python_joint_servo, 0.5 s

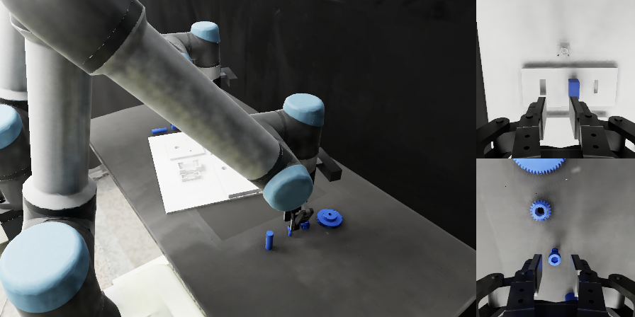R joints -199 -76 124 -138 -90 -1, 484 -280 56, 0 0 -100, -31 -95 0, 27. L joints -201 -70 110 -130 -90 -3, 556 176 83, 0 0 -100, -31 -95 0, 22. Camera 19 -702 660, 49 66 -57, 81 -59 0
right.servo_j([-3.480, -1.320, 2.160, -2.410, -1.577, -0.026])
right.gripper.move(0.027)
left.servo_j([-3.516, -1.226, 1.927, -2.275, -1.569, -0.058])
left.gripper.move(0.022)

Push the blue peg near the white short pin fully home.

right.servo_j([-3.480, -1.320, 2.160, -2.409, -1.576, -0.026])
left.servo_j([-3.289, -1.141, 1.895, -2.329, -1.570, 0.169])
